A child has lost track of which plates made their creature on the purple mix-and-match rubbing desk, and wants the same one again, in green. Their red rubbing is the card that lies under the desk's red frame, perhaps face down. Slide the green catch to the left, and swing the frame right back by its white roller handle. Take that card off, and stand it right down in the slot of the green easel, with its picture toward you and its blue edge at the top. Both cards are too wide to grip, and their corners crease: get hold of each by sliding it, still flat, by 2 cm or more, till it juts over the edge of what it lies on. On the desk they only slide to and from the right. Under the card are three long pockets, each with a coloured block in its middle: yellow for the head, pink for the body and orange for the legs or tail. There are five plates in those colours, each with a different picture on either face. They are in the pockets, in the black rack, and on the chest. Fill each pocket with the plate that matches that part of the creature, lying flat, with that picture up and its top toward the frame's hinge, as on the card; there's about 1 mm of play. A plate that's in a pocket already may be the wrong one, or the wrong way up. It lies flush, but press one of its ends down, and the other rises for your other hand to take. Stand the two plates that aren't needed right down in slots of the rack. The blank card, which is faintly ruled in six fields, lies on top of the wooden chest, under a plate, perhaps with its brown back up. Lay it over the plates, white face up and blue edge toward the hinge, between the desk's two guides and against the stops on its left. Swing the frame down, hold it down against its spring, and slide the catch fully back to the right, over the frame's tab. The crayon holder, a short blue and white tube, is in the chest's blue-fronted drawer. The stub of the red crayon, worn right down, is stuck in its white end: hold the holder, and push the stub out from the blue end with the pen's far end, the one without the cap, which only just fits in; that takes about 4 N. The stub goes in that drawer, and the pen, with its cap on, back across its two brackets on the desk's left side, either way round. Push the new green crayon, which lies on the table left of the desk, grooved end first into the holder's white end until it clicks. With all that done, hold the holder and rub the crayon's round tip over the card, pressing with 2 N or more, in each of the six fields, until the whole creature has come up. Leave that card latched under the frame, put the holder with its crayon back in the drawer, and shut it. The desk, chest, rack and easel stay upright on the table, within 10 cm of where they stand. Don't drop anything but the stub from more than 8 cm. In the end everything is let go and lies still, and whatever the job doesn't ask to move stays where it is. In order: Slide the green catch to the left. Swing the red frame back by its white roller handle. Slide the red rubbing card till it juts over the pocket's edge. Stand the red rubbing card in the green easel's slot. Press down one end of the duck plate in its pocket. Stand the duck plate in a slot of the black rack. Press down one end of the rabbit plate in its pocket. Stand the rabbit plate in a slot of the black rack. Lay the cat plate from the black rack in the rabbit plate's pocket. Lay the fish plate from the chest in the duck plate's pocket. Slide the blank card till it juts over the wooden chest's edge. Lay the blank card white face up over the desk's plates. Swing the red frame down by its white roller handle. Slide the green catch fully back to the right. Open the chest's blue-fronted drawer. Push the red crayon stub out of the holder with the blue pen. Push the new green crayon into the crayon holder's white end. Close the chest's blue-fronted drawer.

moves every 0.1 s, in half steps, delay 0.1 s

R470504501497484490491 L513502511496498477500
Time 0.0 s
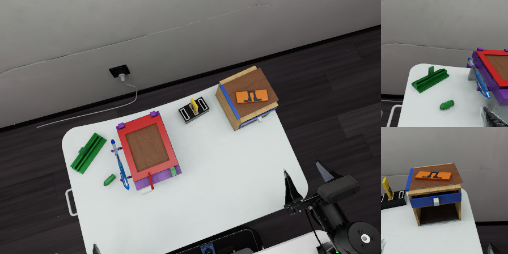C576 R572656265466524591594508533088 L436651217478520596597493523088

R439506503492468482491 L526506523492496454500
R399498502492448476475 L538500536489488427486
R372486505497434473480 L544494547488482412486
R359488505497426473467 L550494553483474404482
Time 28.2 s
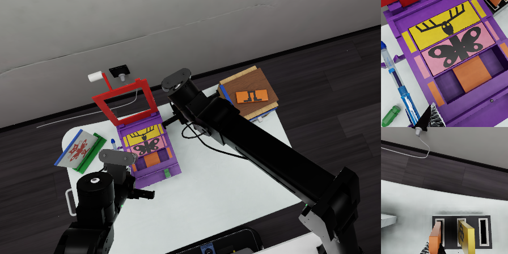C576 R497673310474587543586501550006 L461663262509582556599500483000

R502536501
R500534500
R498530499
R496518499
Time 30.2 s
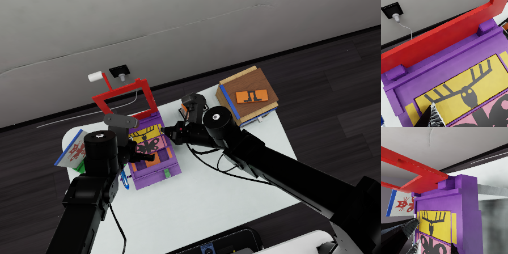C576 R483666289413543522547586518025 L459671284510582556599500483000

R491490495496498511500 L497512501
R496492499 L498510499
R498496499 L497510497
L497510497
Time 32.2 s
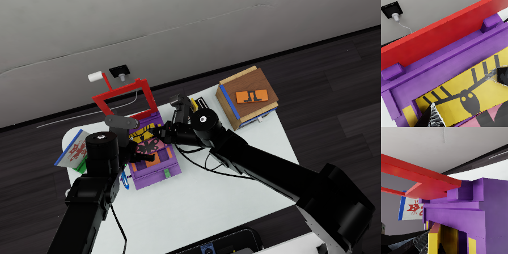C576 R473669290408535518538591514006 L459673284510582556599500483000

R504480506501502498495 L478436473
R510460508501502498495 L479440481
R524438509 L491466490
R533418510 L499480497
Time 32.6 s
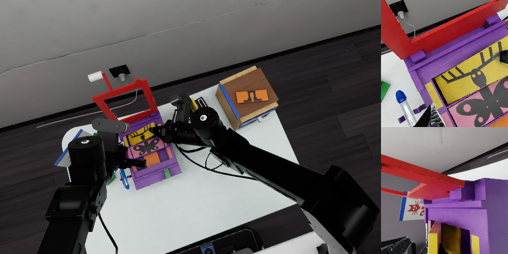C576 R474666290409537519539591513006 L455665280509583555599500484000

R564428524509500493495 L504486501
R590446534513502483495 L503486503
R619464547519506471495 L503486503
R632474552522506464495 L502490505
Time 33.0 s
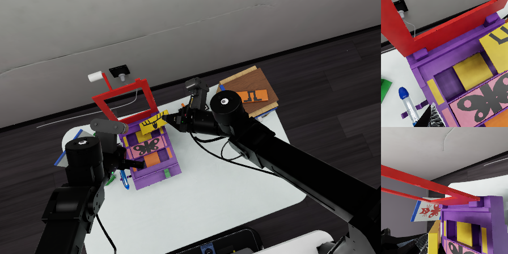C576 R487653296411540523544588517006 L454664279509583555599500484000

R638484554528504455495 L501494503
R640490559531504445495
R617508553534498432495
R596526547534492421495
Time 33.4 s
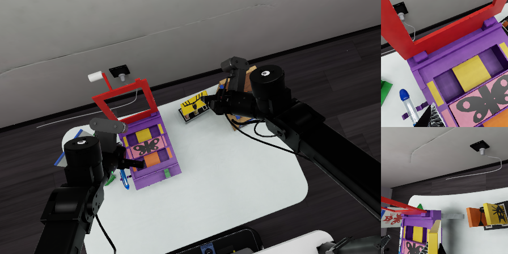C576 R512650309427559535568568528006 L455663280510583556599500483000

R539556527528484414495
R499582515523482410495
R464596506516480425495
R455592511511484438495
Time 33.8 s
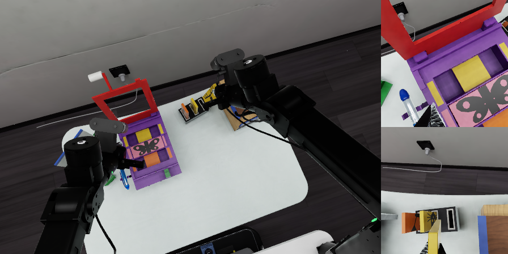C576 R517660315459581542587521545006 L455663280510583556599500483000

R476568525507492464495
R497546531504498482495
R506516524502502494495
R505500515
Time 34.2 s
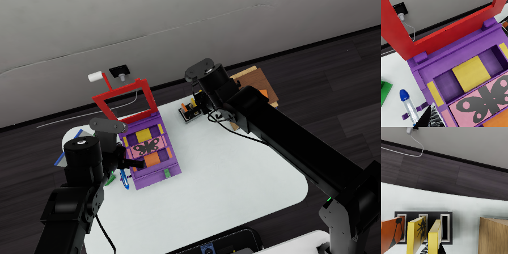C576 R512673318473587541586502551006 L455663280510582556599500483000

R502492505
R502494501
R503498499
R503498499
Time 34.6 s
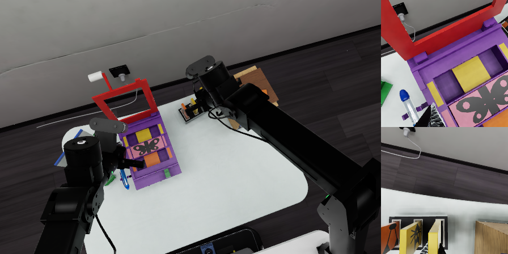C576 R512673319473586543587502550006 L455663280510582556599500483000

hold
hold
hold
hold
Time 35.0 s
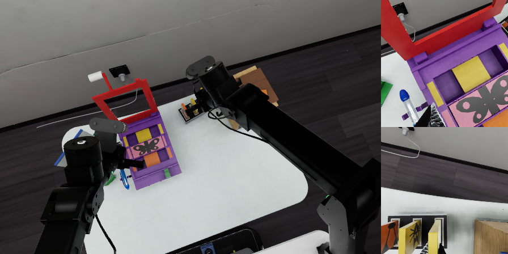C576 R512673319474587543587501550006 L455663280510582556599500483000

hold
R501510498
R501520498
R501530498502498501495
R500534500
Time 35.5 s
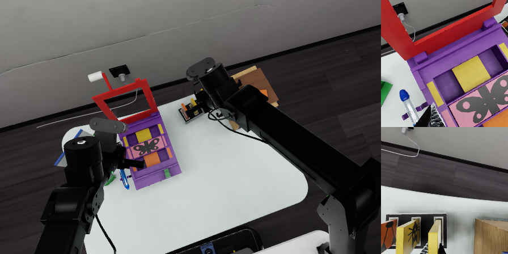C576 R513675318475587543587501550006 L455663280510582556599500483000

R499536502
R497534503
R497524501
R499512502
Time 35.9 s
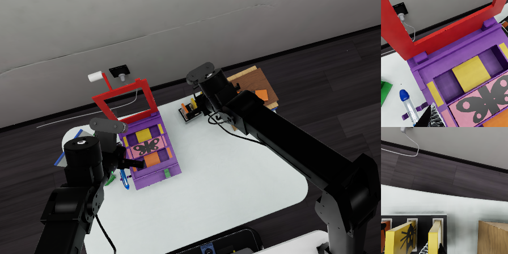C576 R513681318474587543586501551006 L455663280510582556599500483000

R499504502502500501516
R500504500500500500516
R507484488500500500512
R513464477
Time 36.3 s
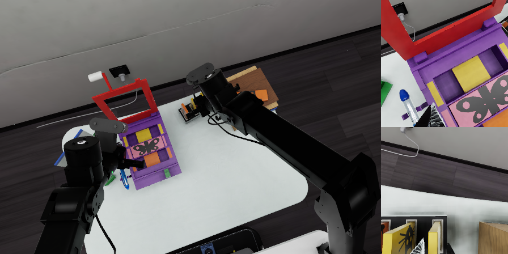C576 R513681318474586543586501550020 L455663280510582556599500483000

R506442472
R497430473
R482458474
R471482476
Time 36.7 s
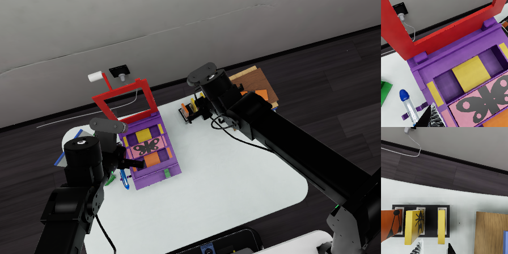C576 R513672314474586544586500552020 L455663280510582556599500483000

R468520482496502499500
R474546490
R485556507
R489546519
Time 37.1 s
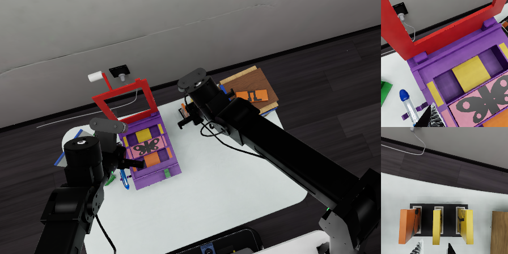C576 R507675311474587542585500552020 L455663280510582556599500483000

R489534524
R489528524
R494516515
R499508508
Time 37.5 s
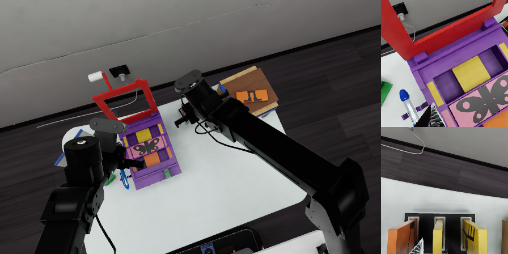C576 R505682314475587542586500552020 L455663280510582556599500483000

R500500504501502503480
R500500504501502503480
R500500504499502502491
R499502502499502502495
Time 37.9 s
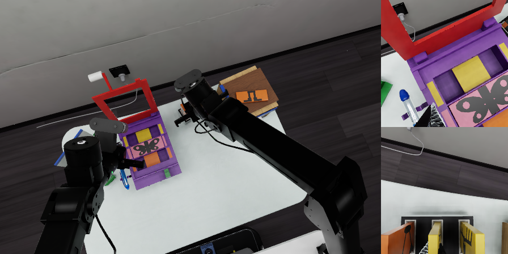C576 R505682314475587543586500551006 L455663280510582556599500483000

R500480500499500502495
R501456498500500500495
R501432496
R502416494
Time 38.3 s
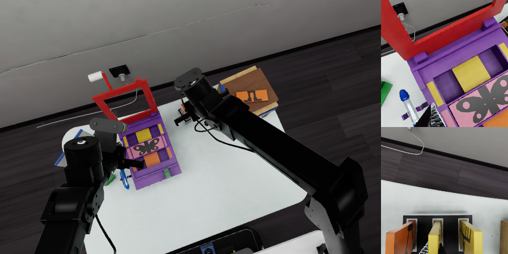C576 R505679314475587542586500551006 L455663280510582556599500483000

R518424481504482500495
R532438467506466496495
R547460456512432492495
R556474453519410490495
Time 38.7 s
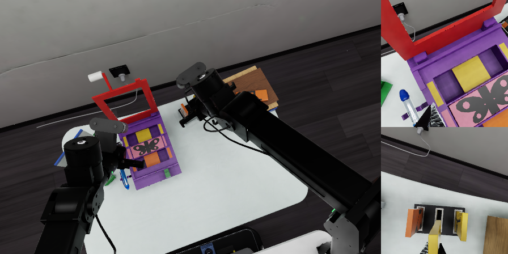C576 R508666310469586541578499562006 L455663280510582556599500483000

R554480448526396493495 L518494496497520503514
R542478445533390497495 L537490493495542507508
R529476440540390502495 L563484485493570508513
R522476436543390505495 L579488478489588511508
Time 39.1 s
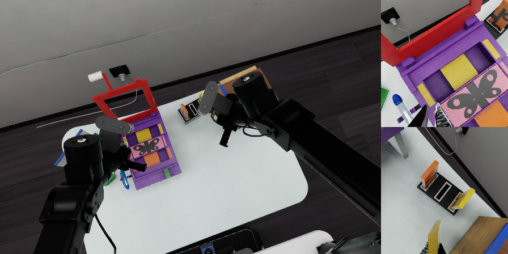C576 R520663301451583528529486595006 L459661280517583553594502467009

R513478432550394510495 L587490473492598510518
R508478428555396514495 L589490469495602507514
R498478426559400520495 L589488469502602501521
R492476424562404523495 L589486467504602495515
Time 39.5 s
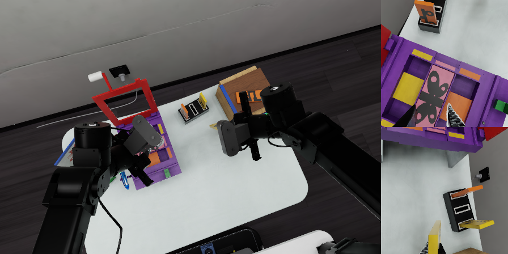C576 R523659288434574513470458586006 L475656277540585535560505420031

R483474419568408530495 L592484466511600489514
R476474416571412533495 L593484462513598482508
R470474420570420535495 L588482465517590478507
R469476424568428536495 L582482465518582475500
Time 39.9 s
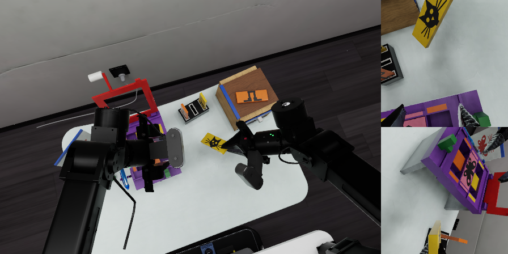C576 R521656274419559499445425537006 L491652273560579511503512401049

R475480441551446528495 L560486471512560479500
R482484457536460522495 L543492476506542483500
R490488475518478513495 L521496484502522490500
R495492485506488507495 L511500489498510495500
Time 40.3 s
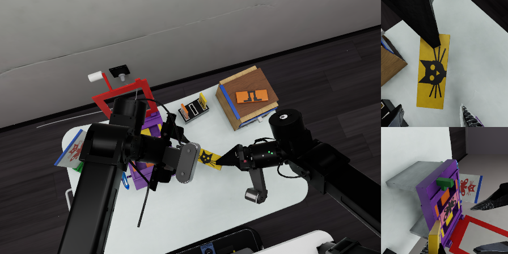C576 R517653265413549489452413496006 L502650270569572496471523407051

R497494490500494504495 L505500493495502496500
R497494490 L503502493495500496500
R497494490 L503502493493500497500
R497496490 L503500493494500498500
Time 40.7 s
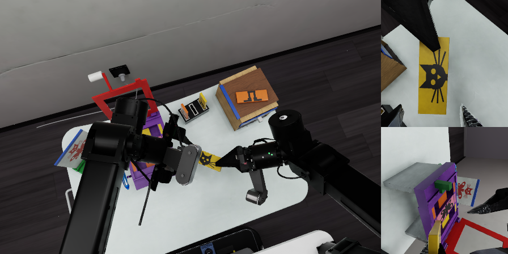C576 R517653265413548488453412493006 L502650270570571495469523408051

R498496493 L504500495
R500498496 L501502496
hold
hold
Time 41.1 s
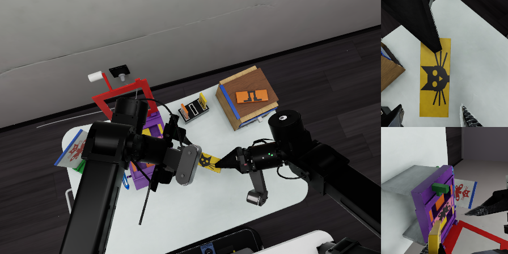C576 R516652264412546487454411493006 L502649269571571494469523408051

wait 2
L517518500
L534536500
L539536504
L532526506
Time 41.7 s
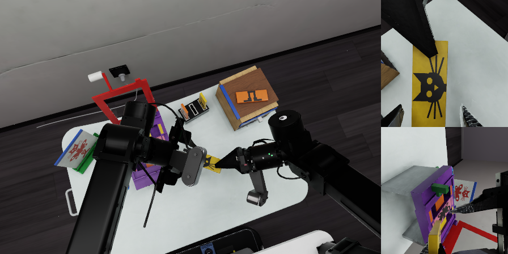C576 R516652264412546486454411493006 L506654268571570491468521407051

L512512507
L502502507
L495496507504498501470
L495496507504498501470
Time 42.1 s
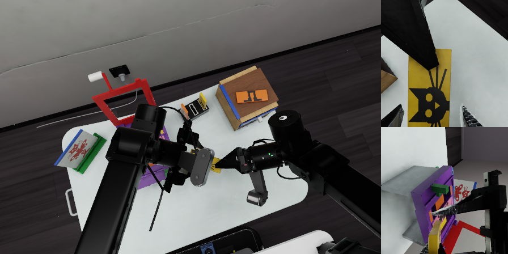C576 R516652264412546486454411493006 L510657268571570491469521407045

L495496507504498501482
L496496505504498501489
R501500503501502498519 L496496505503498503489
R501500503501502498519 L496498505501498503489
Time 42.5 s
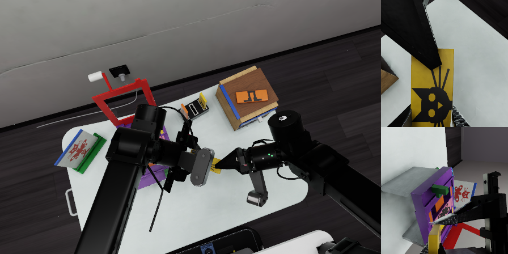C576 R516652263412546486454411493008 L510657268571570492469521407034

R501502503501502498514 L496498505
R501504503
R525492507
R547478511
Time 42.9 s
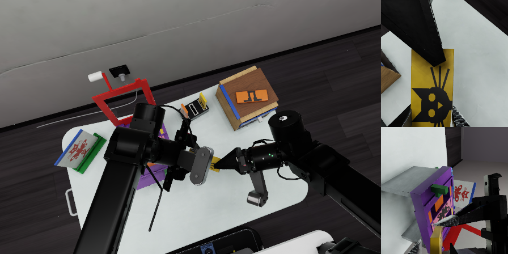C576 R517652263413547486454411493023 L509657269571571493469522407034

R555482529486514486500
R549492540472526477500
R548512561459544461510
R550526577451556449510
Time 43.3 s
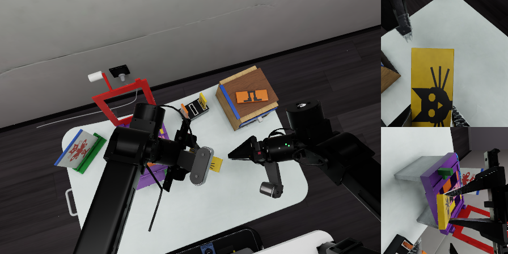C576 R526649271416554492446416507025 L509657269571571493469522407034

R552530584448564446512 L480506503499494508490
R554532582448568446508 L459510508499488515490
R555530581452572446511 L422508524496472535490
R557530581456574447508 L400502537494458551490
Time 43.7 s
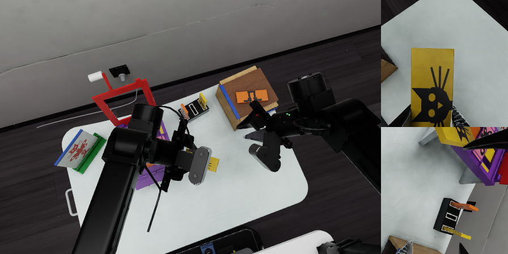C576 R535653287437578502435445552041 L505658269566575495472519406033

R560528580462576447509 L385498544495444560490
R561528581465576446505 L379504542494438562490
R560526578471578446505 L382506541499436559490
R561526576475578446500 L383506544502436556490
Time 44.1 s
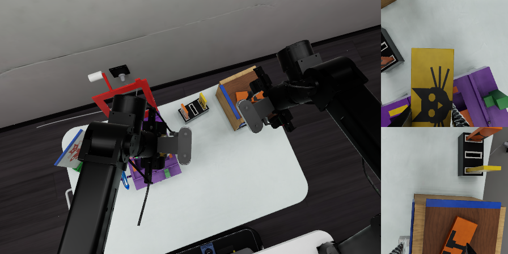C576 R544657305468594506455479587051 L484657278533594511499512401033

R554532561481566454500 L398518538504444546490
R547538545484552462500 L415524534505452538490
R529542519489530477500 L447532527502472522490
R518544503494514487500 L471538525503486510490
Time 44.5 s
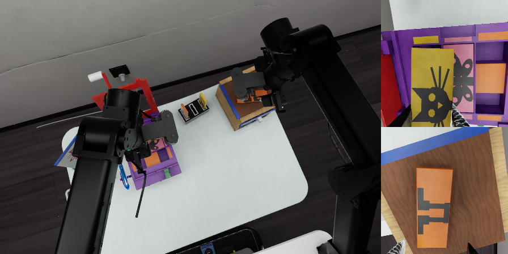C576 R552664317495600504487496599053 L468660284502598518525517405033

R507526498498504495500 L488526515503496503490
R503508503 L494512511
L495504507
L496500505
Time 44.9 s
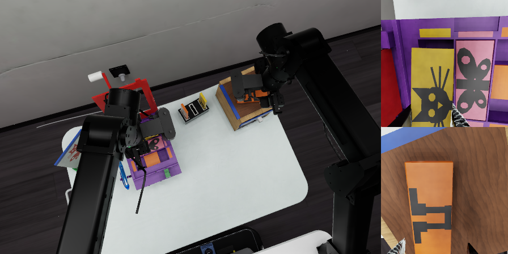C576 R554668317499600502491498600053 L466665286499598518528518406033

L496500505
L495500502
L497500503
hold
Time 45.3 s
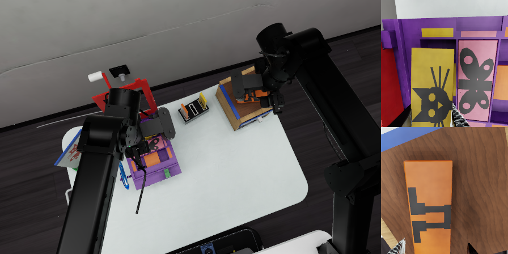C576 R554668317499600502491498600053 L465665287499598519528519406033

hold
hold
hold
L499510502
L501522503499500497490
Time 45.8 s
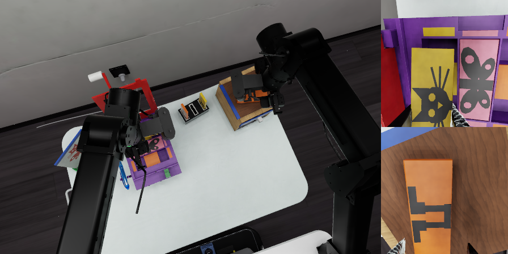C576 R554668317499600502491498600053 L465665287498598519528519406033

L501524503
L501520503
L503516499
L503510499
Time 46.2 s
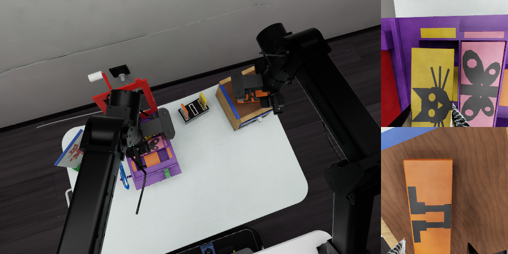C576 R554668317499600502491498600053 L465668287498598519528519406033

L503506497
L505502498
L505502498
L505504498
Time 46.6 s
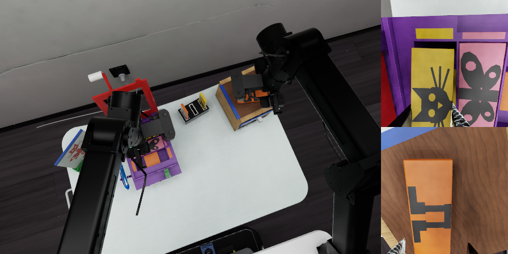C576 R554668317499600502491498600053 L465669287498598519528519406033

L507508498
L509510499
L510510502
L512512502
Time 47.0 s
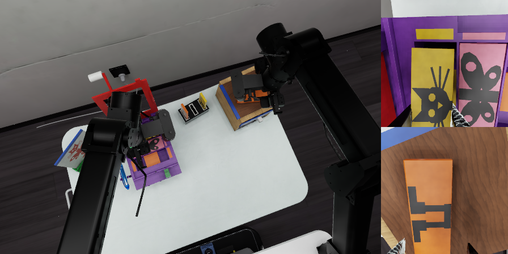C576 R554668317499600502491498600053 L465669287498598520528519406033

R500504500 L510512502
R500508500 L506510500
R500510500498500499500 L505510498499500497514
R500510500 L505510498498500499508
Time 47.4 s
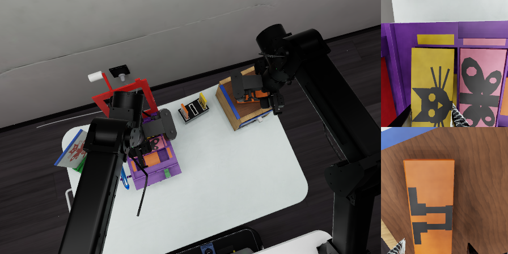C576 R554669317500600502491498600053 L466670288499598520528520406035

R500510500 L505508498
R500512500496500499500 L504502500
R500510500 L501488496
R501512498 L500474494
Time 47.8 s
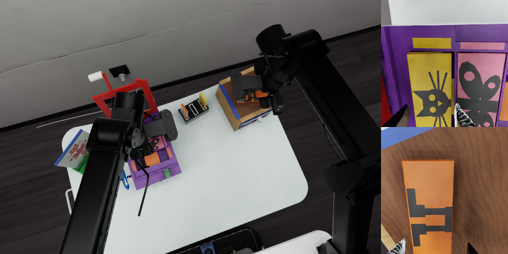C576 R554669317500600502491498600053 L466671287499598519528519406041

R501512496 L501470492
R501512498 L501472492
R500510500 L500480494
R500508500 L501484496
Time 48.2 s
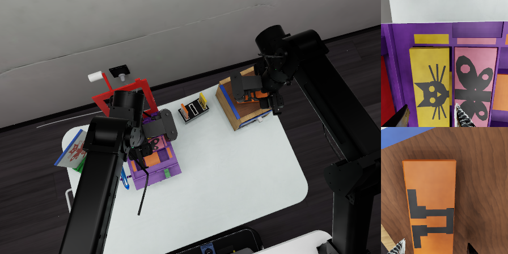C576 R554670317500600501491499600053 L466668286499598518528518406041

R500508500 L501488498
R500508500 L501488498
R500508500 L501488498
R500506500 L501488498
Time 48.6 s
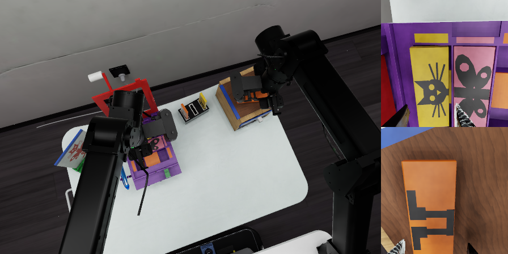C576 R554670317500600500491500600053 L466667286499598518528518406041

L500492500
hold
hold
hold
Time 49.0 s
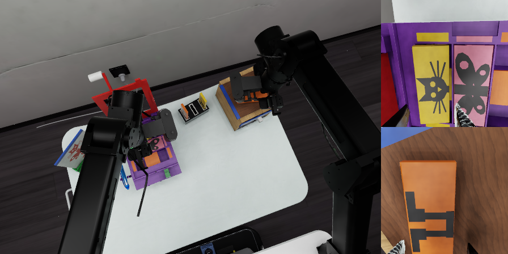C576 R554671317500600500491500600053 L467666286499598519528519406041

L502508507501500498472
L503516514500500500472
L501522515500500500470
L499530508497500501484
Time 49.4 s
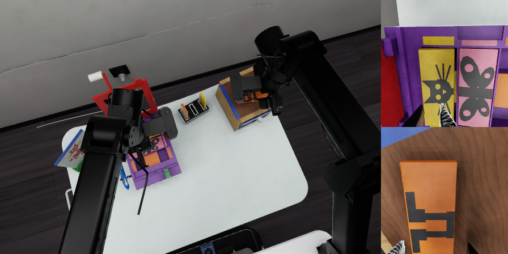C576 R554671317500600500491500600053 L467666288500598520528520406010

L498526506
L499524504
L497524501
L497524501
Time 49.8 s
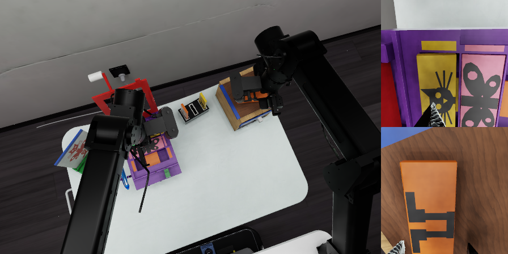C576 R554671317500600500491500600053 L467669288499598520528519406000

L497518501
L497516501
L498514499
L500512496
